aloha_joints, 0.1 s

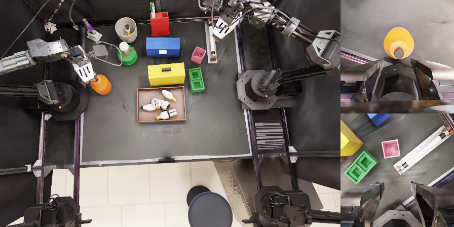R joints -38 -20 21 -1 80 2, 181 -252 242, 9 12 -99, 77 -64 0, 40. L joints 20 -34 44 2 78 -5, 73 302 175, 1 0 -100, -92 -38 -1, 43. Camera -287 -21 1020, 19 -1 -98, -6 -100 0
[0.347, -0.598, 0.764, 0.038, 1.369, -0.093, 0.62, -0.662, -0.344, 0.365, -0.017, 1.401, 0.032, 0.58]

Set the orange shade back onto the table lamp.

[0.328, -0.601, 0.782, 0.040, 1.365, -0.100, 0.61, -0.662, -0.344, 0.365, -0.017, 1.401, 0.032, 0.59]
